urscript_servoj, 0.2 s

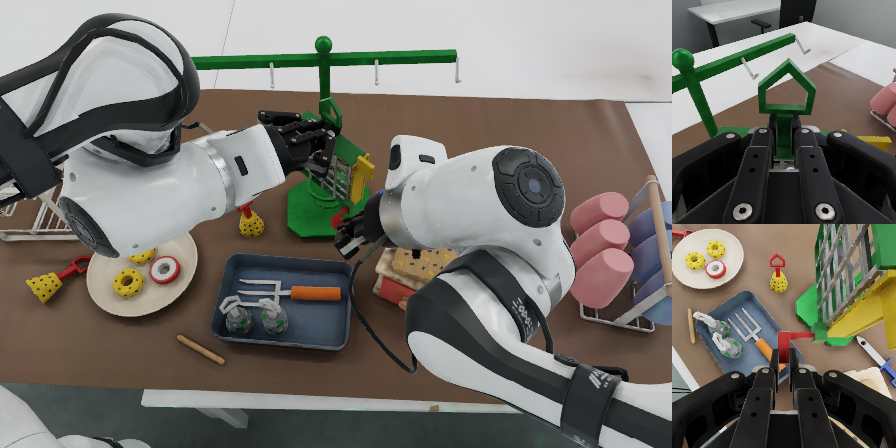R joints 37 -30 12 -144 10 149 -5, 332 -7 282, 37 43 -82, 75 -66 0, 12. L joints -42 -23 4 -126 129 189 -124, 430 23 393, 71 -62 -34, -66 -75 -1, 13. Camera -14 -2 856, 52 2 -85, 3 -100 0
servoj([0.6474, -0.5219, 0.2167, -2.5197, 0.1789, 2.6087, -0.0926]) # right
rq_move(220) # right
servoj([-0.7314, -0.3963, 0.0761, -2.2068, 2.2500, 3.3045, -2.1727]) # left
rq_move(217) # left

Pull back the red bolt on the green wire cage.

servoj([0.6464, -0.5263, 0.2246, -2.5169, 0.1762, 2.6027, -0.0826]) # right
rq_move(163) # right
servoj([-0.7277, -0.3946, 0.0758, -2.2046, 2.2475, 3.3041, -2.1738]) # left
rq_move(254) # left
